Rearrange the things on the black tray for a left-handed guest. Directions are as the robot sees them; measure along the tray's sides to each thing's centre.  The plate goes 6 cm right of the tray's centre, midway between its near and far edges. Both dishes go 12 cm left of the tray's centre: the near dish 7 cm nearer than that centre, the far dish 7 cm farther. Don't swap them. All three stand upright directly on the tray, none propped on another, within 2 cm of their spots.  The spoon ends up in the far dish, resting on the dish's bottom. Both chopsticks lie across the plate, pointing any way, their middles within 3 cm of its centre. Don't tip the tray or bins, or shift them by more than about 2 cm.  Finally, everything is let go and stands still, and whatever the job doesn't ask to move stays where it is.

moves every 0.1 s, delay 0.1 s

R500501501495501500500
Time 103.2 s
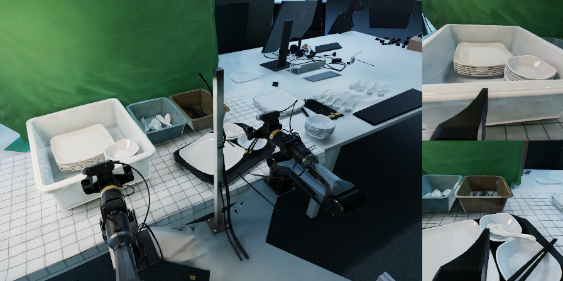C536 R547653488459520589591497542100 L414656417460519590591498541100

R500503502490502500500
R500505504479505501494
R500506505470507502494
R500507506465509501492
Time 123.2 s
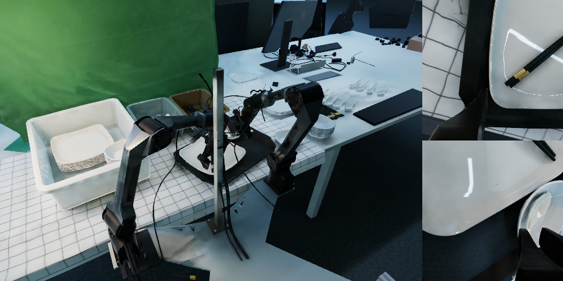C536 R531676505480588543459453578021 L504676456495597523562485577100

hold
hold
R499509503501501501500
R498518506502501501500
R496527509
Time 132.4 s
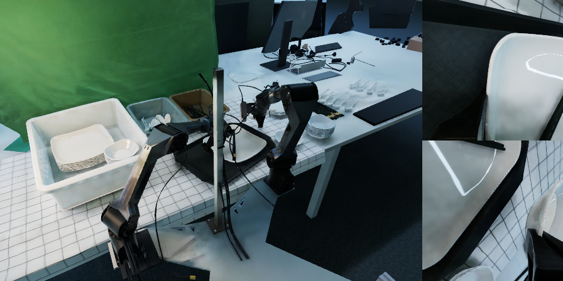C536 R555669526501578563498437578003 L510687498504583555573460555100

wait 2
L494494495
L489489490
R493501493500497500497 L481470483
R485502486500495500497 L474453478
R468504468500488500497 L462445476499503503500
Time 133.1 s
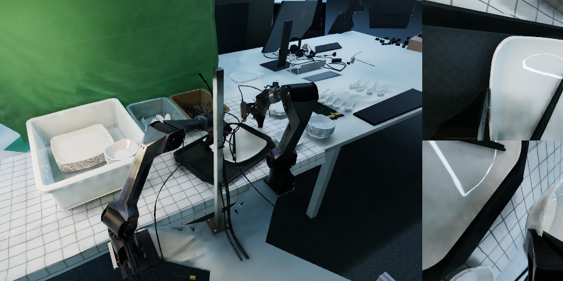C536 R554669526500578563497437578003 L508681495506582557573458554100

R455505454500483500497 L452445475498506506500
R448506445500481501497 L442453474498511509500
R446507442500481501497 L436460474498514510500
R446507442500481501497 L435466469499516511500
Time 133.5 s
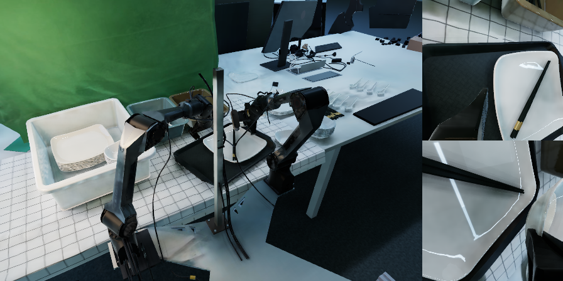C536 R539671511487577562480437575003 L495660488509581558579459545100

R447507443501481501497 L435470465500518512500
R448506443501481501497 L438474459502519513500
R449506443501481501497 L441477455503520513500
R449507444501481500497 L444481450505520513500
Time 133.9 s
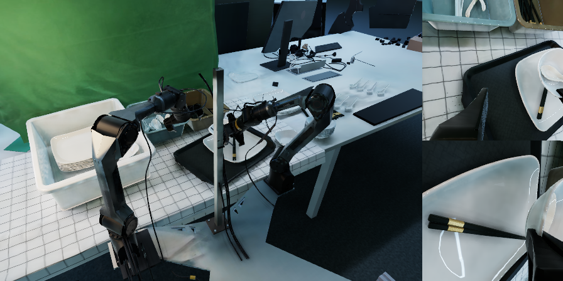C536 R516672489468576556460435565003 L472645475511580559592469524100

R449509445501481499497 L446484447507521513500
R450513457501485500497 L452490444509521514500
R451516469501488501497 L457494442510521515500
R460523487501494501498 L464501443511520516500
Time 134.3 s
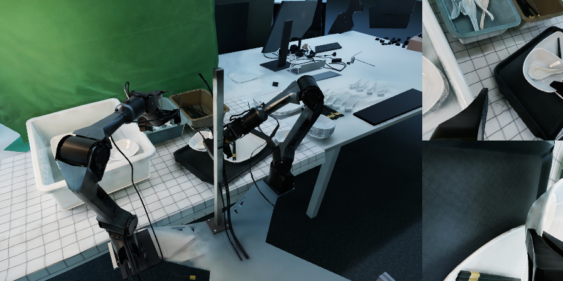C536 R499677474458577549446436555003 L454639457515575565598483498100

R466526499500497501497 L469506445511519517500
R478524503500499502519 L479509458509515514500
R487520504500501502519 L487509470507511510500
R495511504501502502513 L494507484503506505500
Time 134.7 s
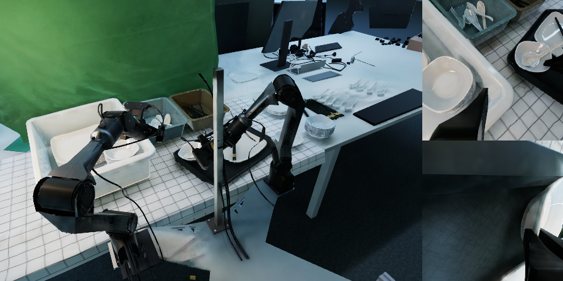C536 R491685472456577546444436553014 L446639443516569571598499480100

R499506503 L497506493500502502500
R502502503 L499505497
R504502503 L499506498
R504502503 L499506498
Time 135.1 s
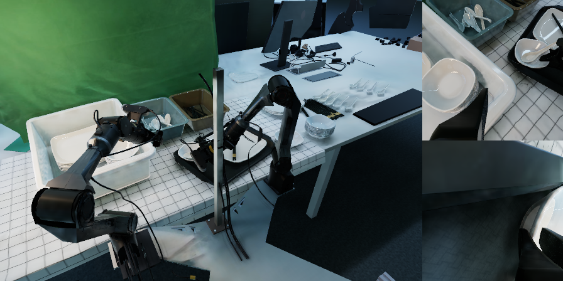C536 R489687472455576546445435553021 L445639441516567572597503476100

R504502503 L498506498
R504502503 L499505498
R504501502 L499503498
R503501502 L500502499
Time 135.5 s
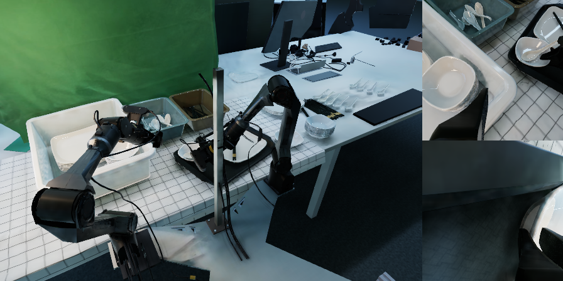C536 R489687473455576547446435553021 L445640441516568571597503476100

R502501501
hold
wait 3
R505492495
R510485491
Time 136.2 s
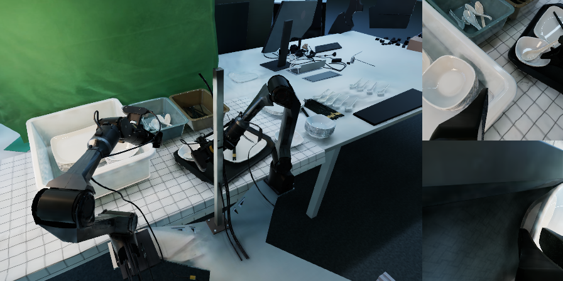C536 R490687473456576548446435553021 L445640441516568571597502476100

R511469489
R509457490
R522452497499506500500
R533450504499513501500
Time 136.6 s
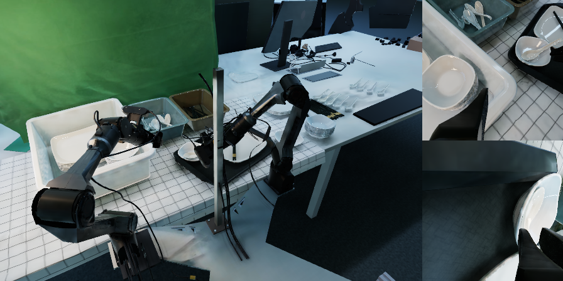C536 R494678471457576549446435554021 L445640441516568571597502476100

R553469513498523501500
R567487518498529501500
R574500522498533501500
R578506523498535501500
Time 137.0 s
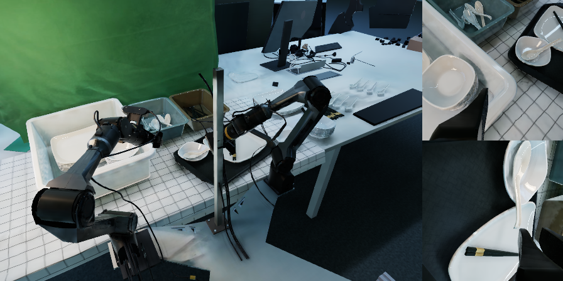C536 R512669475471576558461435566021 L445640441516569571597502476100

R578506522498535501500
R578506523499536502500
R577506522499535502500
R576507521499535502500
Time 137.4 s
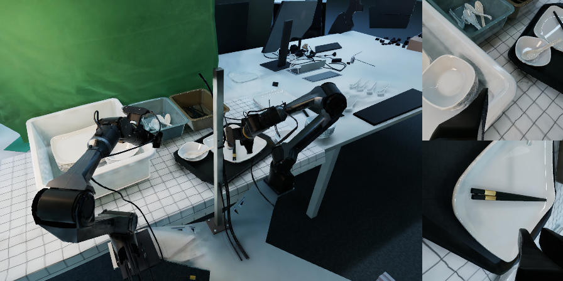C536 R538671484496577564491436576021 L445640441516569571597502476100

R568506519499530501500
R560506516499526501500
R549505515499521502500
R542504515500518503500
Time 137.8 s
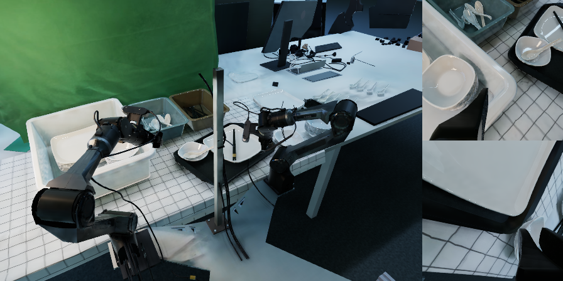C536 R563673490522577560521436574021 L445640441516569571597502476100

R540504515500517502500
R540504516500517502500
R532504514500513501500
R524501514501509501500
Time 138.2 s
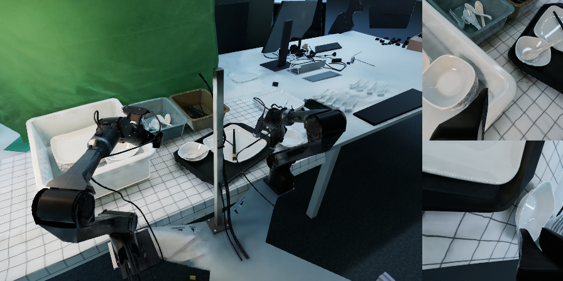C536 R579676493535578551540438567021 L445640441516569571597502476100

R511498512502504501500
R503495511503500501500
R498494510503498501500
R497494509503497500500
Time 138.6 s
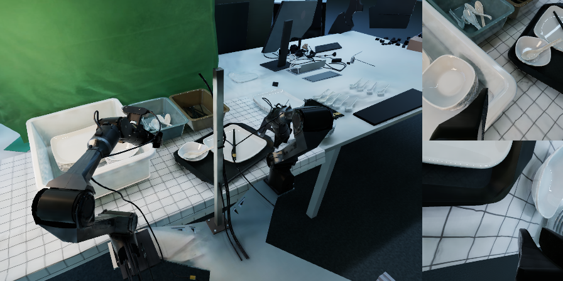C536 R584677494539579547546439565021 L445640441516569571597502476100

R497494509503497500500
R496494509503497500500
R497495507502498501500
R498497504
